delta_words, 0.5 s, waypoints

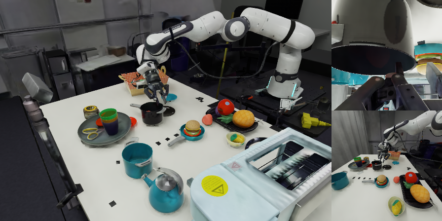R -26 525 997, 32 58 -75, 92 1 40, 35. Camera 622, 0 50 87, 100 1 0

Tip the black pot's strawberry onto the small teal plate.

R right 3 down 10 near 4 tipaway 1 ccw 1 open 1
